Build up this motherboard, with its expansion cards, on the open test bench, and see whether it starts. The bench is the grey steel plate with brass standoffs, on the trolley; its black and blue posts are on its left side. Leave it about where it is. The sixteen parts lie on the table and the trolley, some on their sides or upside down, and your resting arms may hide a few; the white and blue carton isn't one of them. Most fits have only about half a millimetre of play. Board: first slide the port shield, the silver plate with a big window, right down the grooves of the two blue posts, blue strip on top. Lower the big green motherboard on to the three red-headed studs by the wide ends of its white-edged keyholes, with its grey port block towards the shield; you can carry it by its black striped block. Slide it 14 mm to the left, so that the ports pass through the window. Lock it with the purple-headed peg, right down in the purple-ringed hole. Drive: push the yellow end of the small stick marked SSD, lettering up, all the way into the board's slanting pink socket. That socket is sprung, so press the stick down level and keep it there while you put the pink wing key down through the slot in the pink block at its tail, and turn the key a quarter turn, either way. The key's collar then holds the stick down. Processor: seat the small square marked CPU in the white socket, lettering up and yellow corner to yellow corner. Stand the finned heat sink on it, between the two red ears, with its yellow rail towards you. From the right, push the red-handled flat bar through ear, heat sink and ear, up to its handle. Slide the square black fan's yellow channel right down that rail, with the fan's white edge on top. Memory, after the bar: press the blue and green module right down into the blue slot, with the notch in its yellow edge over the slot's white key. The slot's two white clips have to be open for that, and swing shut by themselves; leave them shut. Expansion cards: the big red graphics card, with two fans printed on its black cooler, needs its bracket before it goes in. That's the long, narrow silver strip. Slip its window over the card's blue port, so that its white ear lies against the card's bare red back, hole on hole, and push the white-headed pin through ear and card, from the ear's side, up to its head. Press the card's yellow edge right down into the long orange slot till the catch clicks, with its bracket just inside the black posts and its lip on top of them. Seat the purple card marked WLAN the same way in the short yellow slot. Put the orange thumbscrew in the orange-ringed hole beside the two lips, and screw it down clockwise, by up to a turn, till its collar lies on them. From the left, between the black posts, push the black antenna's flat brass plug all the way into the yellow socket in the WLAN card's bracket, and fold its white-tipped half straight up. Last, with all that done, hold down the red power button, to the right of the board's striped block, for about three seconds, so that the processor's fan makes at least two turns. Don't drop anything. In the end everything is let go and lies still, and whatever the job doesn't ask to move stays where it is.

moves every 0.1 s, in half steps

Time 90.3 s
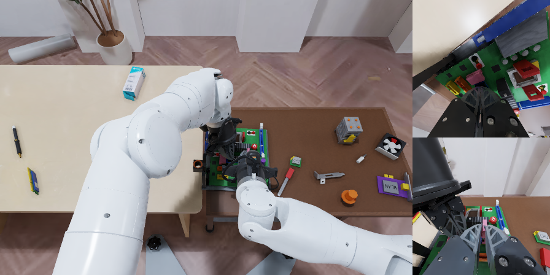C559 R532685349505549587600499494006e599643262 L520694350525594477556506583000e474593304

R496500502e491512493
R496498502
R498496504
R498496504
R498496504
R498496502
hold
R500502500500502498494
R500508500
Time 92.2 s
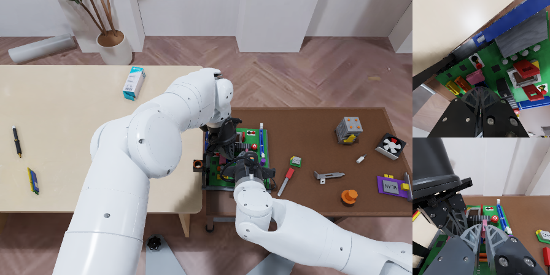C559 R531686349506549587600499493006e597646259 L520694350525594477556506583000e474593304

R506502498
R506502496
R502504494
R500504494e495510486
R498502498e493512486
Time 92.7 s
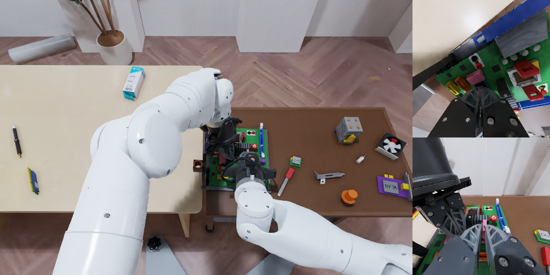C559 R532687349507549587600499493006e597647258 L520694350525594477556506583000e474593304

R496504498
R498502502
R500504504
R502506500
R502508496
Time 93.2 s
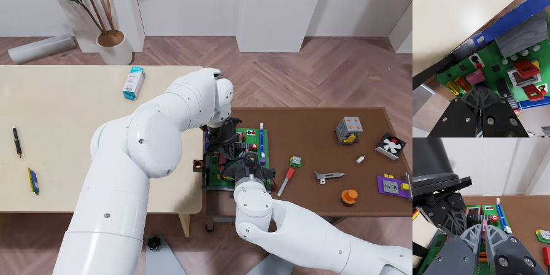C559 R532687349507549587600499493006e596648257 L520694350525594477556505583000e474593304

R502508496
R502508498
R502508498
R502508498
R502508498
R502506498
R502506498
R502508498
R502508498
R502508498
R502508496
R502506496
R502506498
R502502498500498500494
R504498498
R504498498
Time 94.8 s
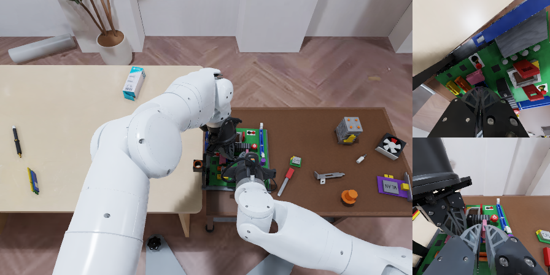C559 R532687349506549587600499494006e596648257 L520694350525594477556505583000e474593304

R504500500
R502500498
R502500496
R500500496
R496500498
R498500500
R498502502e495508490
R502502502e497508488
R504502502
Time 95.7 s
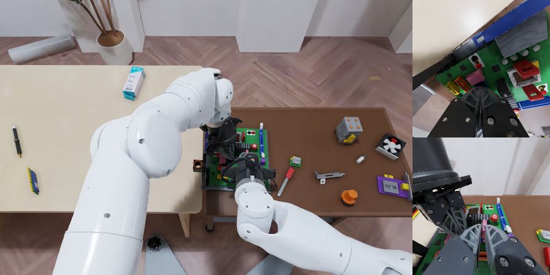C559 R532688349506549587600499494006e596648256 L520694350525594477556505583000e474593304

R504500500
R504500496
R502500496
R500500496
R498500498
R496500500
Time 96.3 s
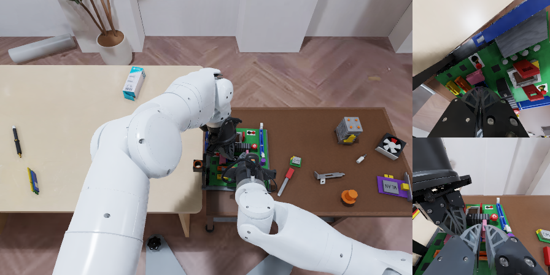C559 R532688349506549587600499494006e596649255 L520694350525594477556505583000e474593304

R498500502
R500500504
R502502502
R502502498e499506488
Re499506490
